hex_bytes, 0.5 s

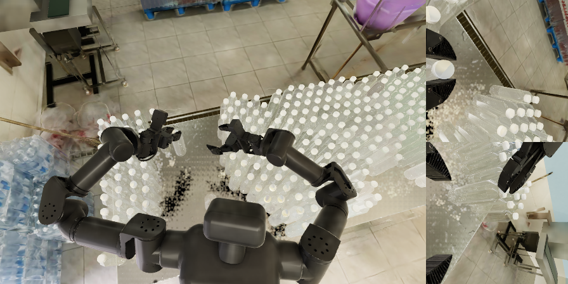R 3 929 506, -76 49 43, 49 0 87, 105. L -167 907 518, 33 71 63, 89 -1 -46, 28. Camera 1196, 1 89 46, 100 -1 0

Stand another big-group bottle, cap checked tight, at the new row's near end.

78B8016538008008000015B05607878767F57A1DE7
